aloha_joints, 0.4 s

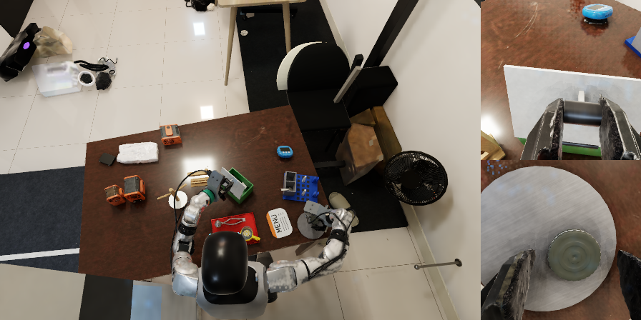R joints -31 -71 33 46 19 -10 69, 236 -353 27, 19 31 -93, 86 -52 0, 61. L joints -46 22 -8 -15 -21 66 -23, 372 18 152, 64 -65 -41, -71 -71 0, 28. Camera -32 -31 1135, 46 0 -89, -3 -100 -1
[-0.811, 0.388, -0.144, -0.262, -0.372, 1.155, -0.400, 0.36, -0.540, -1.243, 0.578, 0.804, 0.326, -0.173, 1.201, 0.79]

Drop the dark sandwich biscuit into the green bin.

[-0.811, 0.388, -0.144, -0.262, -0.372, 1.155, -0.400, 0.28, -0.535, -1.234, 0.582, 0.809, 0.322, -0.171, 1.189, 0.70]
